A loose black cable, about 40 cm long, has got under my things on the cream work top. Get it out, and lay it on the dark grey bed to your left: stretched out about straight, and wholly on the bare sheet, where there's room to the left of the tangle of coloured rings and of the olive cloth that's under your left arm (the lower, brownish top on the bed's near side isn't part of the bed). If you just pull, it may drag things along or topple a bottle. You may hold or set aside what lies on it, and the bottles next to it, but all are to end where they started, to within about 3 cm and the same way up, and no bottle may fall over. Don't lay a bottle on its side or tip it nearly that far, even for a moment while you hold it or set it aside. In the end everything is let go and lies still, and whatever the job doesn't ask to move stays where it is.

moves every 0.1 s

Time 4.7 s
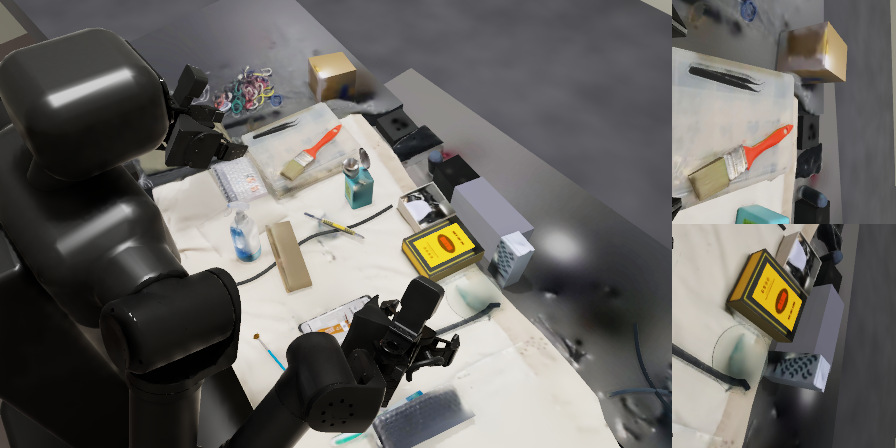C555 R538726360546559566582499443104e447717288 L448724467571555543552500414105e350722408

R495500508497494500460
R491501516494488499460
R482501531488477498460
R475503543483469498460
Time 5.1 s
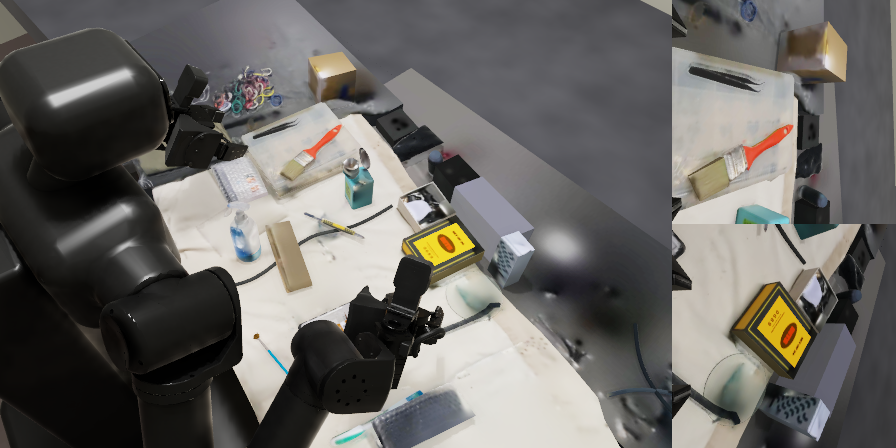C555 R532727368531567567593492465058e461713283 L448724467571555543552500414105e350722408

R473502549481465497463
R473502550481464497475
R474501549481464497490
R476500548481465496500
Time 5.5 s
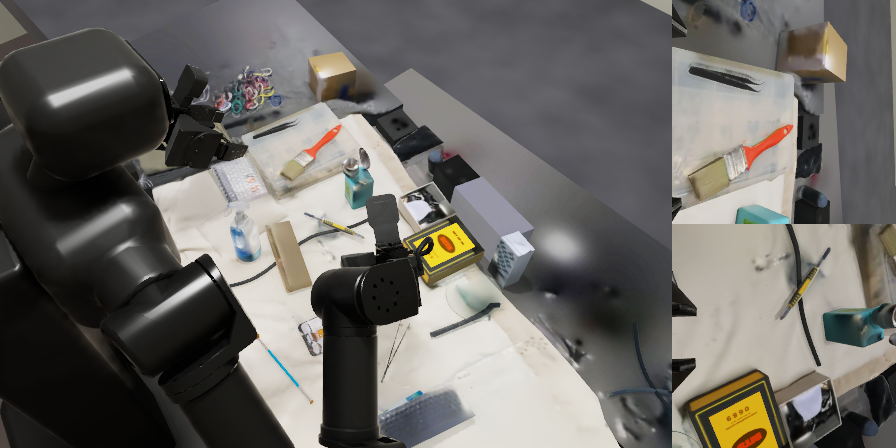C555 R520728386503582557599488512028e493699285 L448724467571555543552500414105e350722408

R478499548482465495500
R478498550482464495500
R479503550481463495500e544459577
R480508549480462494500e530464583
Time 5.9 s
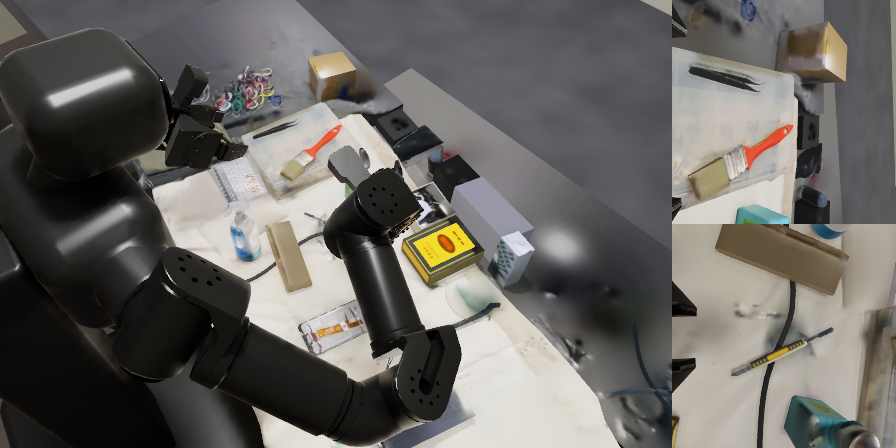C555 R509730404482594530579496561028e515684309 L448724467571555543552500414105e350722408

R482518548486472492500
R481529548491481491500
R478538540493485492500
R481540535494487493500
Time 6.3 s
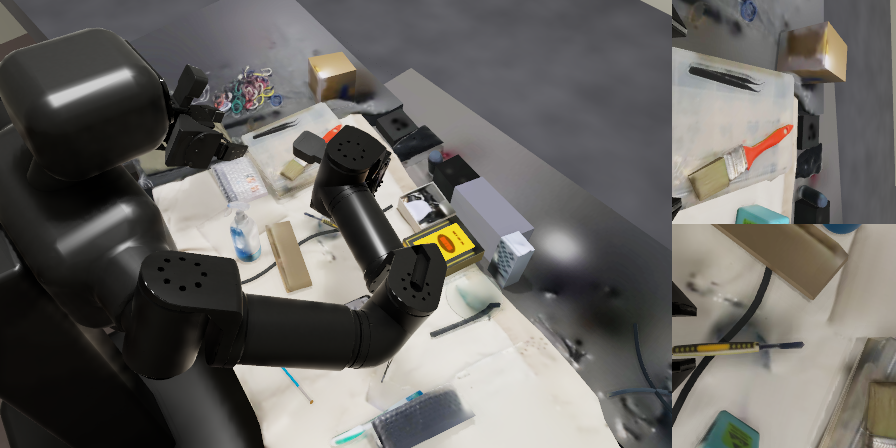C555 R499743425487599508552500585028e516681339 L448724467571555543552500414105e350722408

R488530523496491495500
R494519514498495496500
R500508506
R500503502
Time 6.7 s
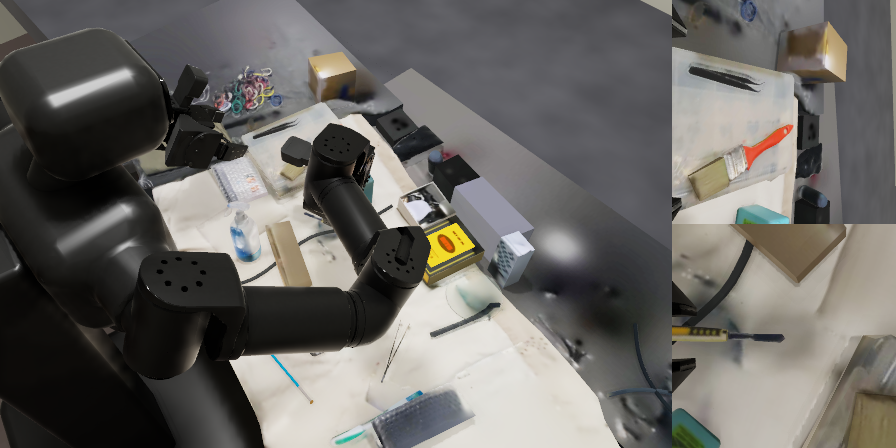C555 R496750430491599505546500589028e512682347 L448724467571555543552500414105e350722408

hold
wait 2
R499501502500500500495
R497502502500501500495
R496503501
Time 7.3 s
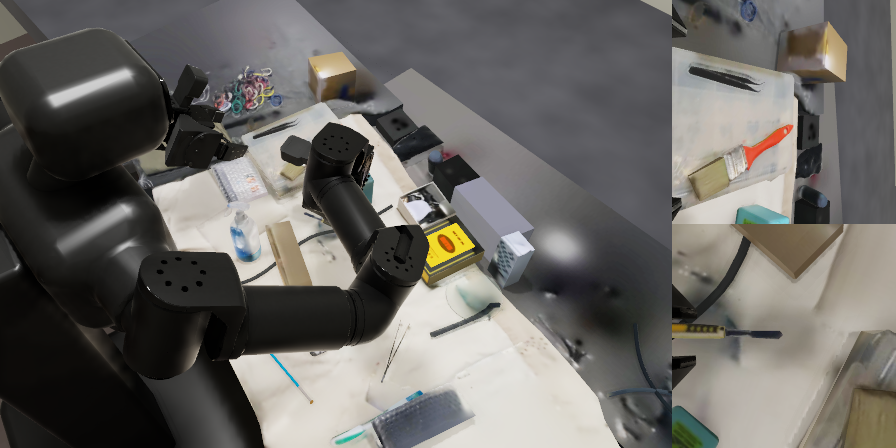C555 R496750431491599505547500588024e512682348 L448724467571555543552500414105e350722408

R495504501
R494505501
R495504501
R496504500500501500500
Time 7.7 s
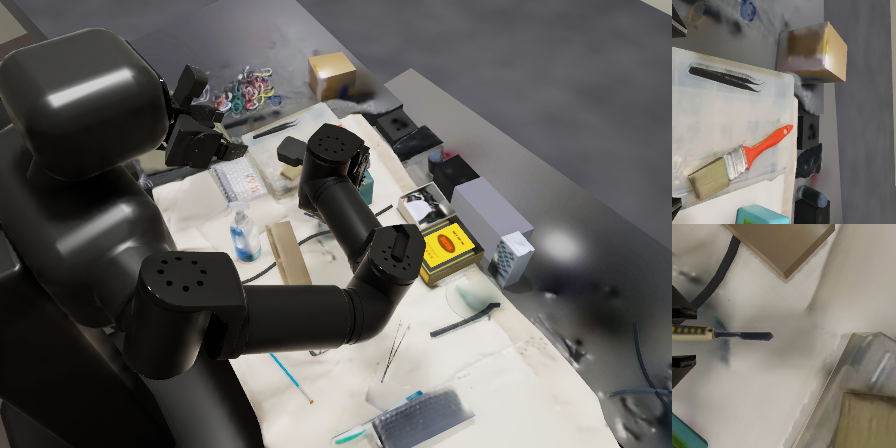C555 R494751431491599505547500588024e511683349 L448724467571555543552500414105e350722408

R496504501
R495504501499501500500
R495504501
R496504501500501500500
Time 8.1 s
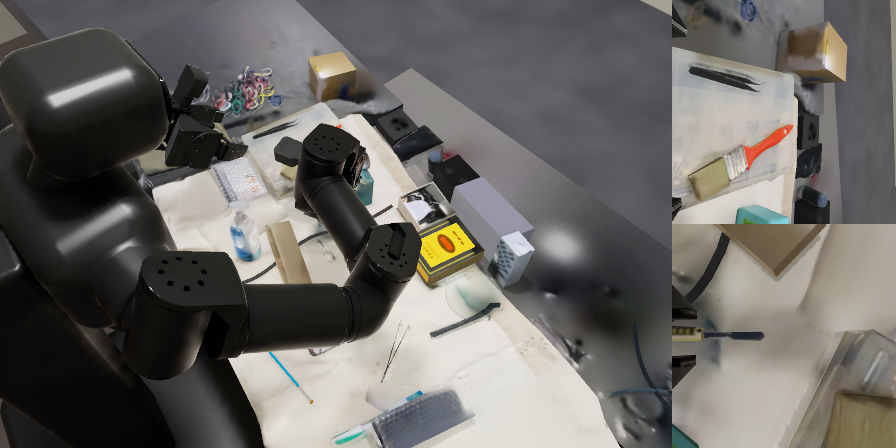C555 R493752432491599505548500588024e510684350 L448724467571555543552500414105e350722408

R496504500
R495504500500501501500
R495504501
R495504501
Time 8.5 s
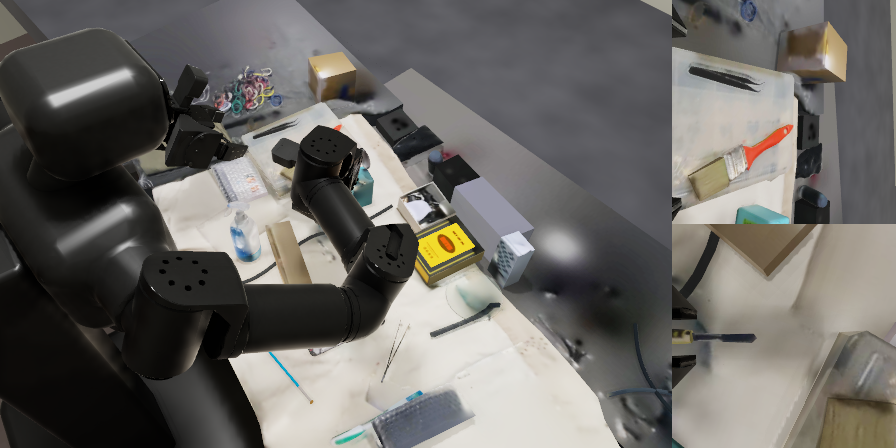C555 R491754432491599505549500587024e509685350 L448724467571555543552500414105e350722408

R497504501
R499506500
R500505499
R500504499
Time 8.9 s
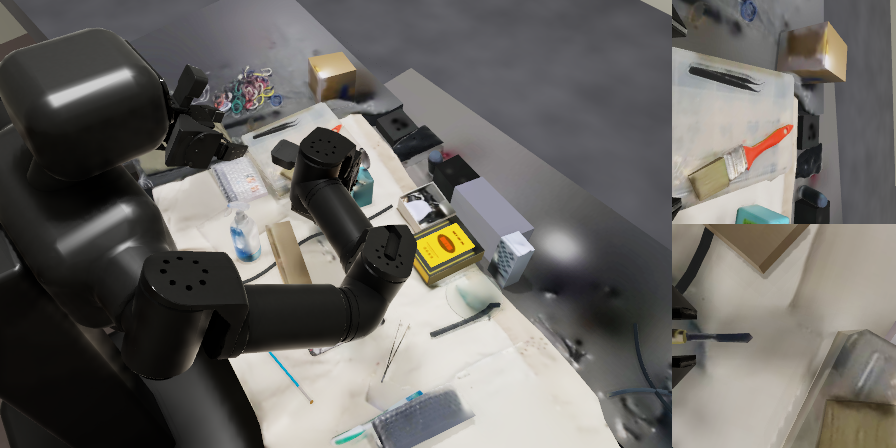C555 R491755433491599505549500587024e508686350 L448724467571555543552500414105e350722408

R499505500
R499506499
R499506499
R500506499
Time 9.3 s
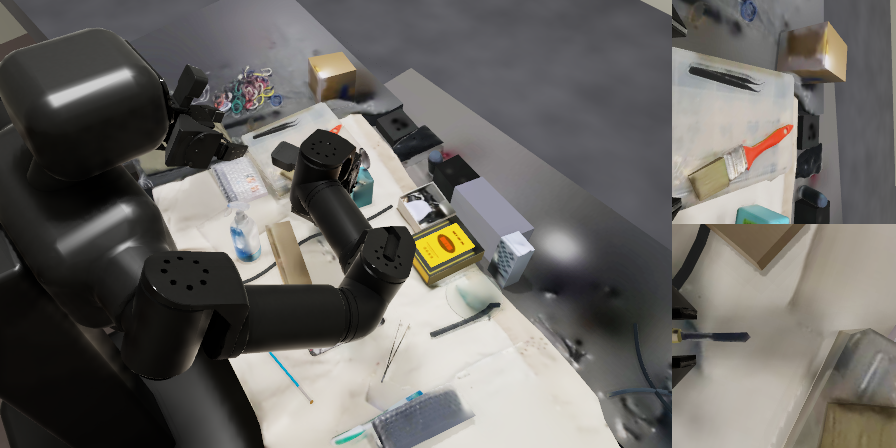C555 R491757433491599506549500587024e508687350 L448724467571555543552500414105e350722408

R500507499
R499507499
R500500500
R500500500
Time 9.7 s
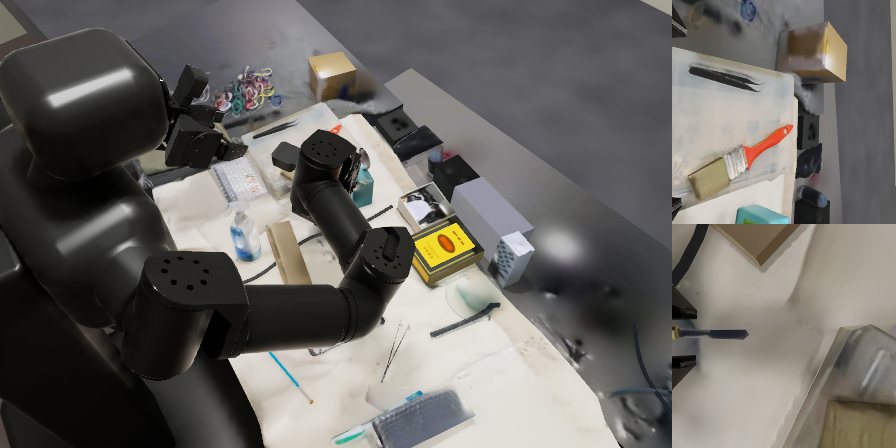C555 R491757433491599506549499587024e508687351 L448724467571555543552500414105e350722408

hold
hold
hold
hold
R500499497500500500476
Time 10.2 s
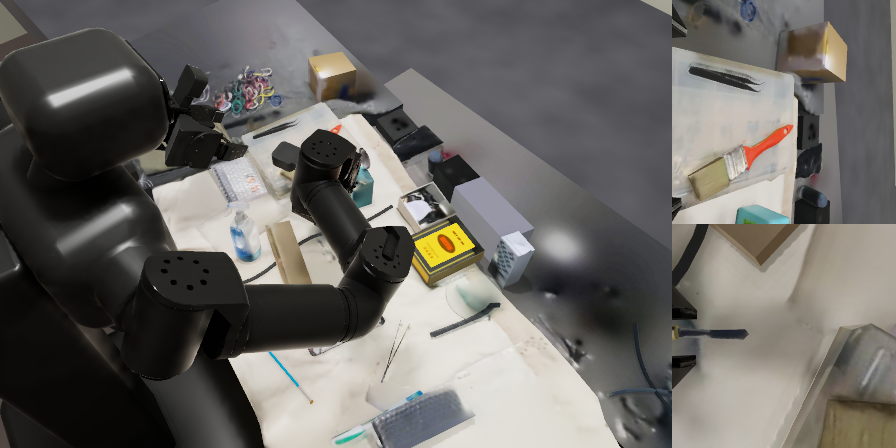C555 R491757433491599506549500587019e508687351 L448724467571555543552500414105e350722408

R501498495500501500476
R501498496500501500486
R500499499500500500494
R499492500500500500494
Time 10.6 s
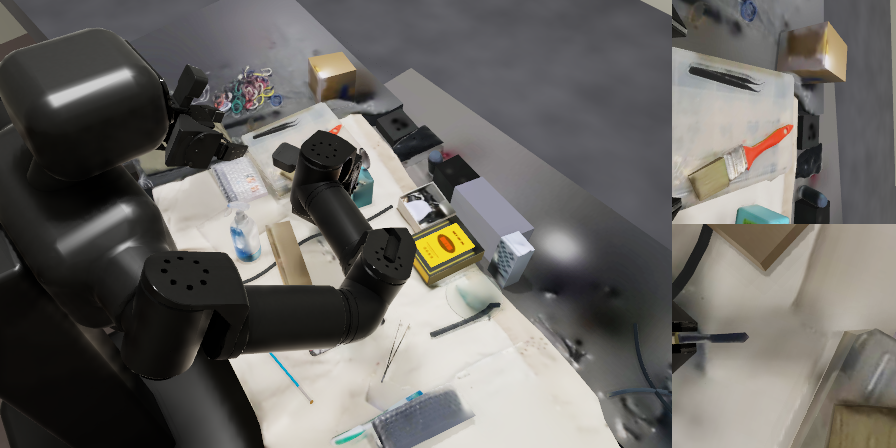C555 R491757432491599505550500587006e509686349 L448724467571555543552500414105e350722408

R500485500500500500494
R509479490501500501494
R517477479502500502494
R526485469503500502494
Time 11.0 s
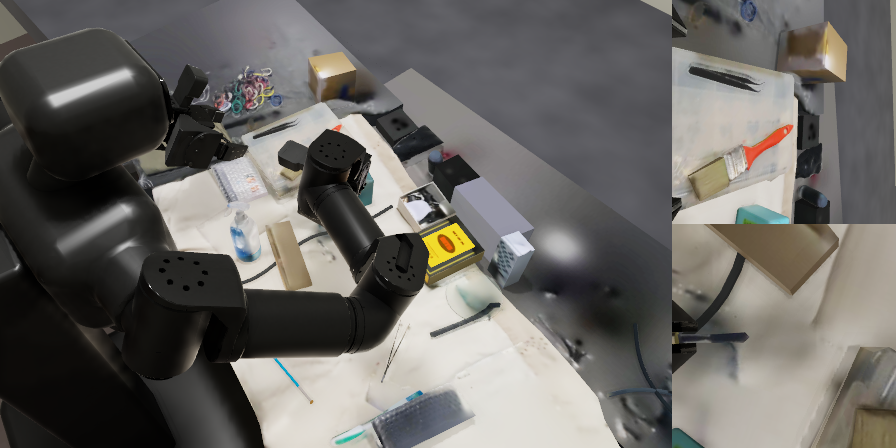C555 R495750426489599506550500587006e513684342 L448724467571555543552500414105e350722408

R528493464503500503494
R530499459502501503494
R529500459502500503494
R521507469501500503494
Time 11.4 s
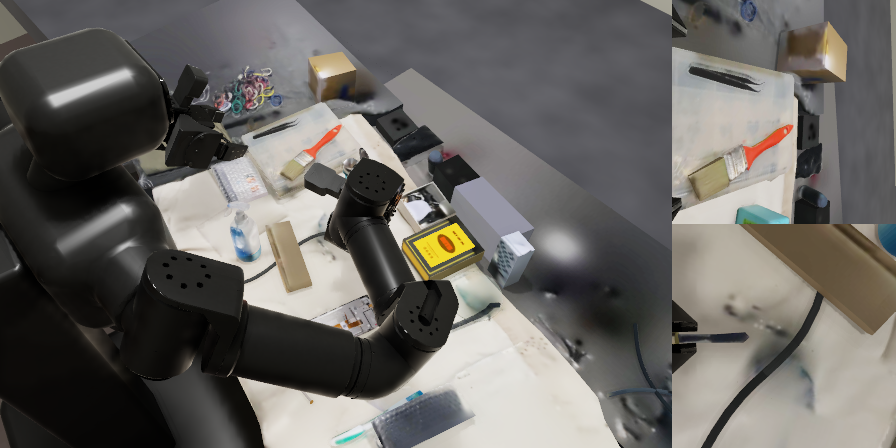C555 R507750410485598509549500587006e518682324 L448724467571555543552500414105e350722408

R515514479
R506517490
R503516496
R500511499e496509498
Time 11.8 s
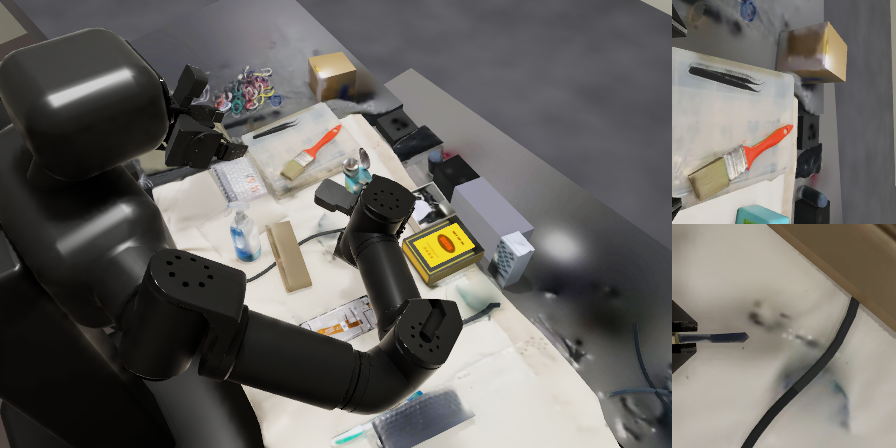C555 R510756406484598509550500587006e517683320 L448724467571555543552500414105e350722408

R499508499e496507498
R499503500
hold
hold
hold
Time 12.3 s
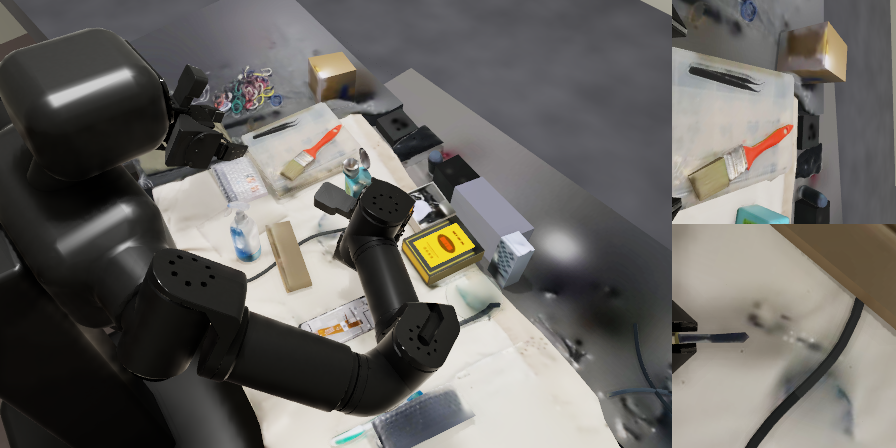C555 R509757406484598509550500587006e516684319 L448724467571555543552500414105e350722408

R500500501501500500540
R500500501501500500540
R500500500500500501540
R500500500500500501540
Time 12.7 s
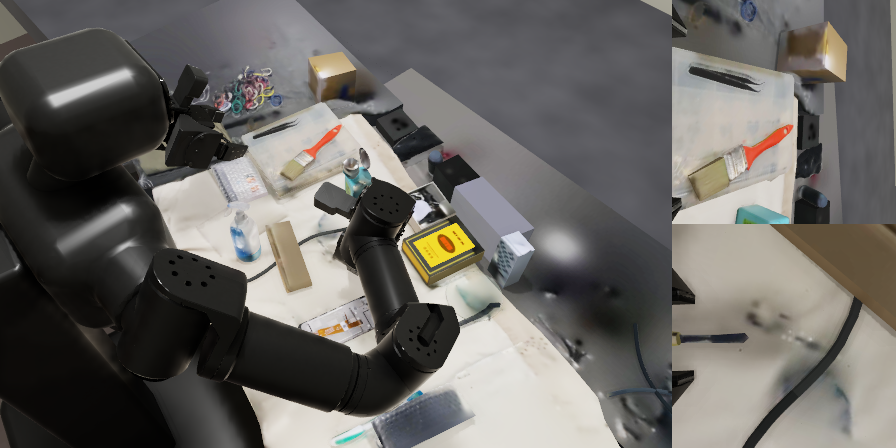C555 R509757406483598509549500587052e516684319 L448724467571555543552500414105e350722408

R501500500500500500530
R500500500500500500517
R500500500500500500505
hold
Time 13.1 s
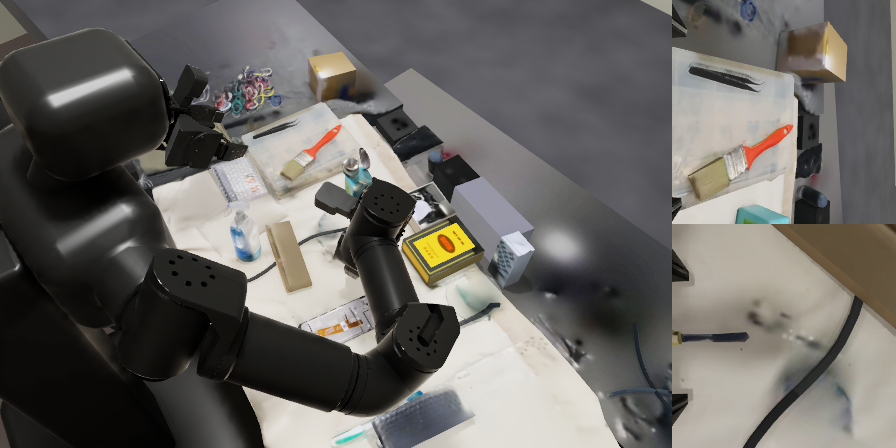C555 R510757406483598509550500587075e516684319 L448724467571555543552500414105e350722408

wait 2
R500491500501501501500
R500483500502502502500
R492471500505508505500
R483463500507512508500
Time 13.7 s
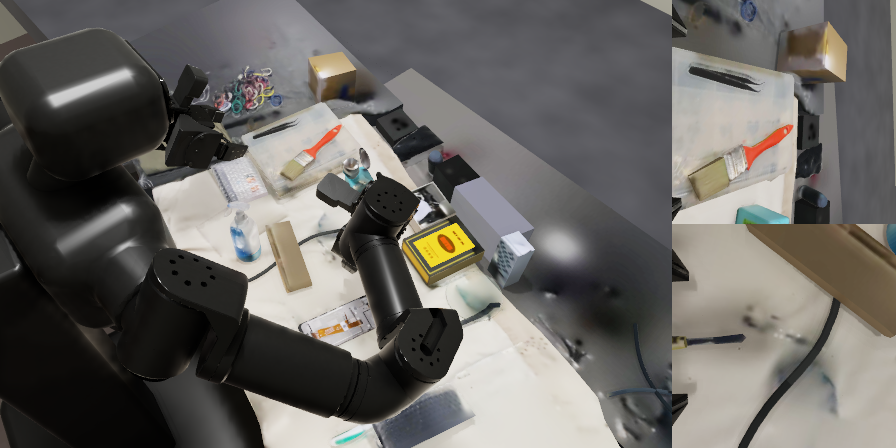C555 R507749406479597515557499582075e516684315 L448724467571555543552500414105e350722408

R466476498510518510500
R454492496512524511500
R442501491511524513500
R441502491512524513500
